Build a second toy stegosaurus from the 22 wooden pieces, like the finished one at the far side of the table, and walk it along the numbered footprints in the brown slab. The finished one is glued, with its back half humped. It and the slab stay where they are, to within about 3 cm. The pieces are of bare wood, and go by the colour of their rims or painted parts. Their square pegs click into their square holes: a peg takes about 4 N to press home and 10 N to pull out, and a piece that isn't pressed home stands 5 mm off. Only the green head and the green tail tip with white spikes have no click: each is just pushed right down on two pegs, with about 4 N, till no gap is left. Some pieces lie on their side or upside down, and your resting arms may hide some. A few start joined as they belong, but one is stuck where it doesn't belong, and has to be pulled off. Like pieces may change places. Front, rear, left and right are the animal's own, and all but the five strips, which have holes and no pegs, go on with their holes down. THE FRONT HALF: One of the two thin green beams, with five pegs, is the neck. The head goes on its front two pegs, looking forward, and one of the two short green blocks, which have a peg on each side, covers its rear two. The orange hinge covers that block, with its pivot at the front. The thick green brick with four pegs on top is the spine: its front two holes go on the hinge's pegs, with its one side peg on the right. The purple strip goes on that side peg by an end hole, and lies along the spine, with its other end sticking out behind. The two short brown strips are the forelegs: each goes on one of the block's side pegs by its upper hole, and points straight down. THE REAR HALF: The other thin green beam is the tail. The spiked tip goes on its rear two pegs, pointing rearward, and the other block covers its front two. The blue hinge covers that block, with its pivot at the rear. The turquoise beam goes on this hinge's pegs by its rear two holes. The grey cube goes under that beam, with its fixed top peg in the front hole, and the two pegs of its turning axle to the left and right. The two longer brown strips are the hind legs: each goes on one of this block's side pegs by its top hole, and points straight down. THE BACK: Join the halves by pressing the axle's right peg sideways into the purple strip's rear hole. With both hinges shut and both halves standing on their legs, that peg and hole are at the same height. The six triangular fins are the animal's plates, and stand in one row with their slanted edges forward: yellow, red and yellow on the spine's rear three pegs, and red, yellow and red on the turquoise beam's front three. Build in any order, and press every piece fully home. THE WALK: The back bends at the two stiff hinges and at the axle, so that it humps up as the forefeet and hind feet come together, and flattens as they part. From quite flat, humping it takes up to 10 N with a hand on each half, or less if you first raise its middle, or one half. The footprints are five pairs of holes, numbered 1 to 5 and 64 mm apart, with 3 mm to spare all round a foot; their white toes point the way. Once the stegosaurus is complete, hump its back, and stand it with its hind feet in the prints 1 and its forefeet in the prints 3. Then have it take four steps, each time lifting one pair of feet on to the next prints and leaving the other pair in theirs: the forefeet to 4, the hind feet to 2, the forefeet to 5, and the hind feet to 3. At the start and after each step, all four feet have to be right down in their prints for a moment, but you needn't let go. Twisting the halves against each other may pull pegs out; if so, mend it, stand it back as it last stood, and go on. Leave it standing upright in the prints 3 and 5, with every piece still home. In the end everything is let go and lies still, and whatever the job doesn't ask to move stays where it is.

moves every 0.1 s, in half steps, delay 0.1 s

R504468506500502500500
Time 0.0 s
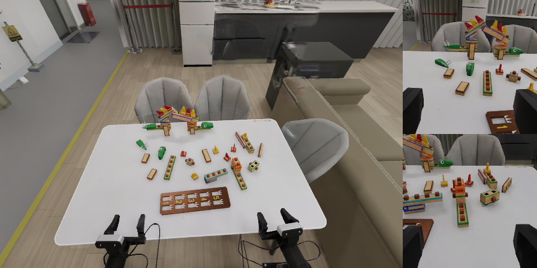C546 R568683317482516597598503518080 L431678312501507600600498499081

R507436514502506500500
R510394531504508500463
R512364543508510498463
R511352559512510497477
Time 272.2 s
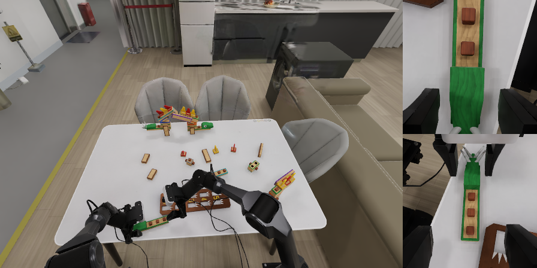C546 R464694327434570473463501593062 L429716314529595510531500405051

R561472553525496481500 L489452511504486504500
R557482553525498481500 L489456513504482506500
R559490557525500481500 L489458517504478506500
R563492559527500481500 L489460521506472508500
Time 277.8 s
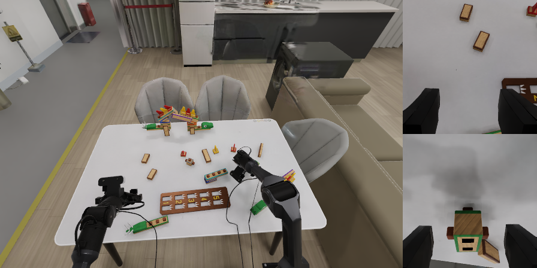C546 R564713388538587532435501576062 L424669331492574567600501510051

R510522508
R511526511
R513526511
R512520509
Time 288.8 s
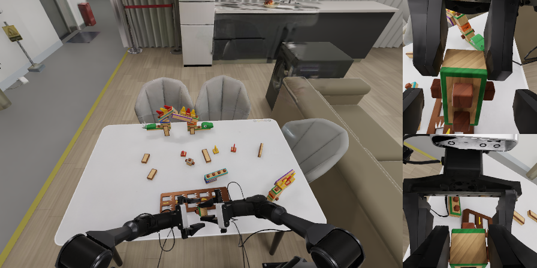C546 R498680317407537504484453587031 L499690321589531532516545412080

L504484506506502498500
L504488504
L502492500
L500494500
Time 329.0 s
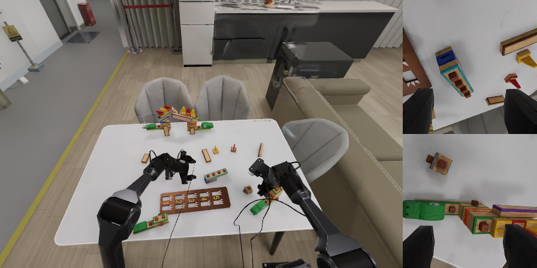C546 R571676345511593535574468559060 L493696374555577532487470594062

R499454510534536536500 L582492496470478464500
R499456510534536538500 L576486494472480467500
R497456512534536538500 L573482492476484469500
R497458512536534538500 L563476491479488473500
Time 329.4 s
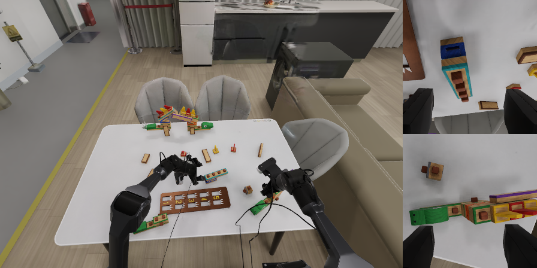C546 R574671341507590544588474540060 L502704376560575528471488595062

R497460514536534538500 L559470491483490475500
R497464516536534538500 L551468489487492477500
R497464518536532538500 L547466488489496479500
R493470526531522530500 L539456486493500482500
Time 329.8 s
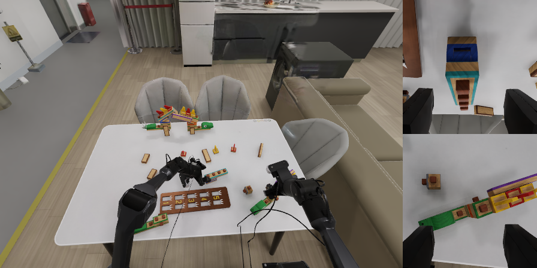C546 R576668337504585552596483520060 L508710376562574526464497593062

R493474528529520525500 L531446486497502484500
R493476528531520526500 L527438485499502486500
R495482528531520526500 L525434485501504486500
R494484530531520526500 L525436485501504486500
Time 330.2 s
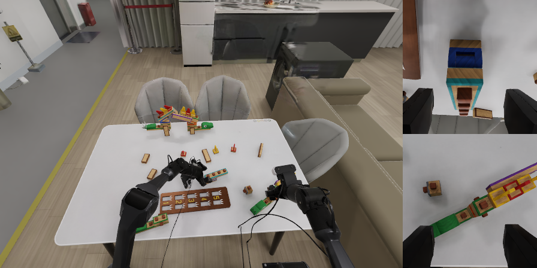C546 R577668335503582558599490509060 L509711377562574526462499593062

R492488534527514521500 L523436483501504488500
R492488538523510517500 L521442485501504488500
R490488540523508515500 L515456487500504492500
R490488540523508515500 L508478490498504496500
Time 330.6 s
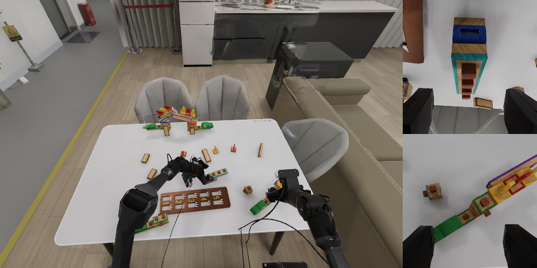C546 R577671334503580560600494504060 L511704376566571527463500593062

R490482538521506513500 L502496494
R490476540521504511500
R490474540519504511500
R490474540519504511500
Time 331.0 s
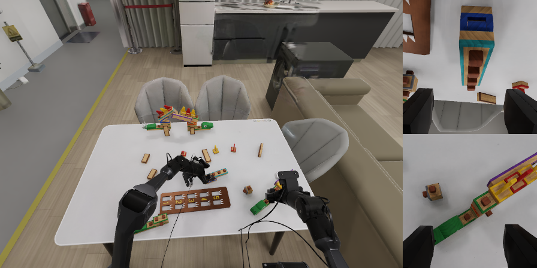C546 R577672334503579561600495503060 L512703375566570525464501593062

R490474540519504511500
R490474540519504511500
R492476536518502509500
R494480530514502507500
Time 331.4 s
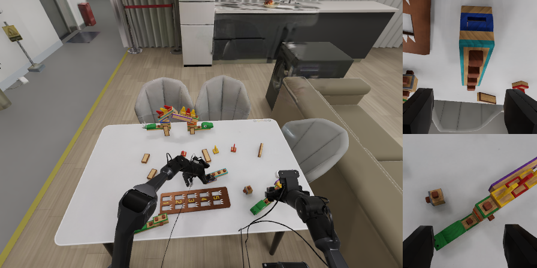C546 R577670336501577564600498501060 L512703375566570525464501593062

R499484522510500503500
R499488514506500500500
R500492508
R500496504
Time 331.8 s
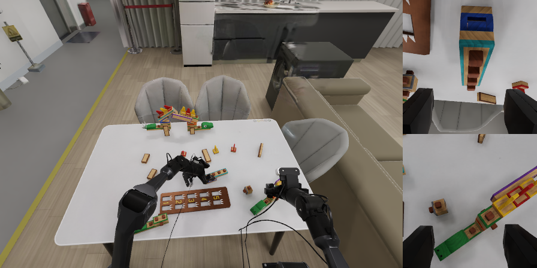C546 R576669339500575567600500500060 L512703375566570525464501593062

hold
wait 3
L488524501
L478546505
L482544503
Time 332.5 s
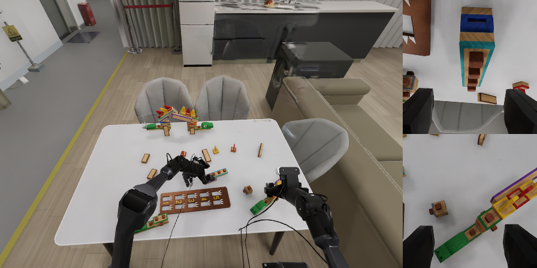C546 R576669339500574567600500501060 L511705374567570524465501594062

L494540506
L508532508
L515532511
L517534511
